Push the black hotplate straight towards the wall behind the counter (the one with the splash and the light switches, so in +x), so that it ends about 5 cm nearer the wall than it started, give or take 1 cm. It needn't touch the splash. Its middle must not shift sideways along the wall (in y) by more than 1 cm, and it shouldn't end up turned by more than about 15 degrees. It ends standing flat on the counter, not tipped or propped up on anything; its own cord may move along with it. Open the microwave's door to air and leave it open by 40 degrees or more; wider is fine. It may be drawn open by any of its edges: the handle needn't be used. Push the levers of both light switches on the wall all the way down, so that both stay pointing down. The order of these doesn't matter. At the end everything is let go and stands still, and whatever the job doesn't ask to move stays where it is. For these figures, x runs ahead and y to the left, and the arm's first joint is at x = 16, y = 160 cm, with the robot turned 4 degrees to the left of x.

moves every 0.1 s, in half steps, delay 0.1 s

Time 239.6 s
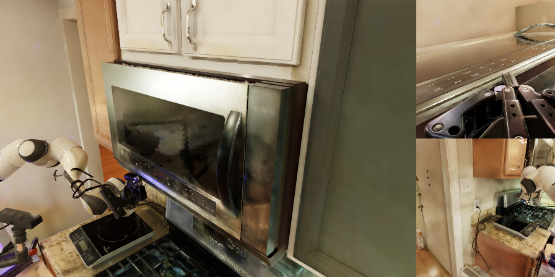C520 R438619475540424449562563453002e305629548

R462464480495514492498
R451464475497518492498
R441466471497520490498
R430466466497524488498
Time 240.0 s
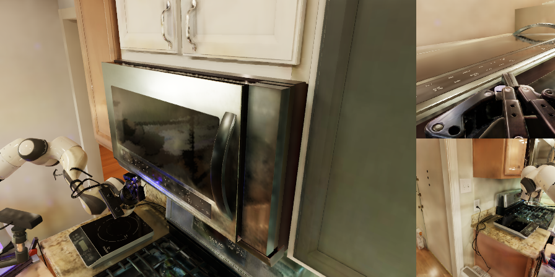C520 R437619474540424449558564450002e305628549

R420466463499526488498
R410466464499530486498
R404466465499532486498
R398466468499534486498
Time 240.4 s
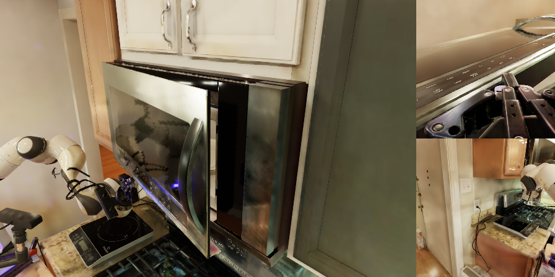C520 R431619471536424446554564445002e303626550

R393468472499536486498
R391468478497536486498
R388468483497536486498
R388468489497536488498
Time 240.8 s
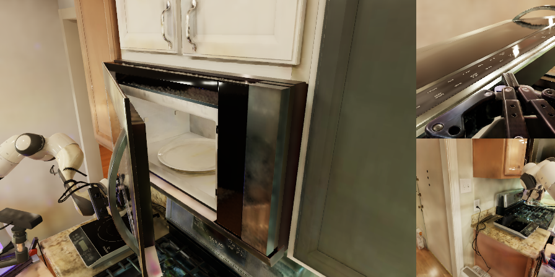C520 R421619467528424442547564439002e301623552

R389468495497536488498
R388470501497536488498
R388470507497536488498
R395470512495534488498
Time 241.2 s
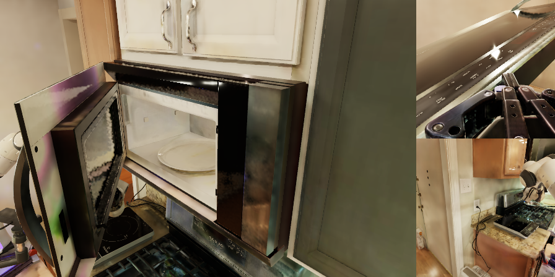C520 R409619466519424438539564433002e298619554

R403470515495532490498
R417470516495528490498
R429470515495524490498
R443470513493520491498
